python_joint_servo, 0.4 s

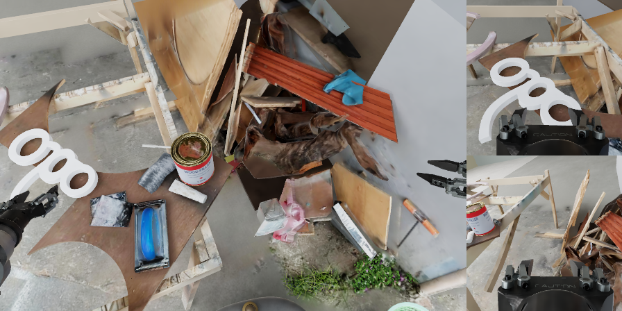R joints -127 37 108 109 62 -36 -59, 339 -437 180, 69 52 -50, 48 -85 -21, 60. L joints 132 -15 -101 -115 -95 35 -17, 491 479 124, 78 2 -63, 2 -100 0, 68. Camera 127 70 798, 48 -10 -87, -20 -98 0
right.servo_j([-2.218, 0.654, 1.883, 1.911, 1.075, -0.630, -1.026])
right.gripper.move(0.060)
left.servo_j([2.305, -0.255, -1.754, -2.016, -1.667, 0.616, -0.296])
left.gripper.move(0.068)

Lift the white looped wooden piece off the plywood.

right.servo_j([-2.233, 0.571, 1.839, 2.122, 1.481, -0.716, -0.662])
left.servo_j([2.304, 0.051, -1.687, -1.858, -2.107, 0.465, -0.792])
left.gripper.move(0.067)
